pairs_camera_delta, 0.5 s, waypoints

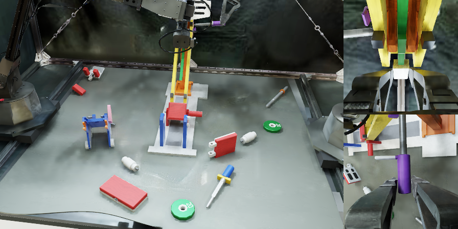R 157 -285 1018, -49 86 17, 12 -12 98, 13. L 48 -344 1031, 11 -34 93, -99 -6 10, 21. Camera 587, 0 -83 -56

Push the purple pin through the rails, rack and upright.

R: position x=+4 y=-2 z=-4 rotation rx=+0.6 ry=-0.5 rz=-0.2 grip=-7 | L: position x=+0 y=+0 z=+0 grip=-21
